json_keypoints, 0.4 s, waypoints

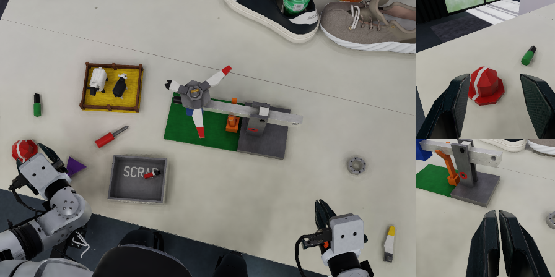R 247 -226 149, 83 43 -36, 45 -89 -1, 3. L 204 357 69, 51 83 -22, 84 -54 -7, 47. Camera 79 -60 947, 28 8 -96, 27 -96 0
{"right": {"points": [147.0, -276.9, 192.1, 241.3, -215.4, 148.8, 251.8, -236.1, 148.4]}, "left": {"points": [141.9, 257.9, 95.8, 231.7, 339.1, 66.5, 175.6, 375.3, 71.4]}}

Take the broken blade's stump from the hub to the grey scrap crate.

{"right": {"points": [147.1, -277.0, 192.2, 241.5, -215.7, 149.0, 251.8, -236.0, 148.7]}, "left": {"points": [125.7, 223.7, 107.7, 234.3, 282.2, 102.2, 197.8, 322.8, 122.7]}}
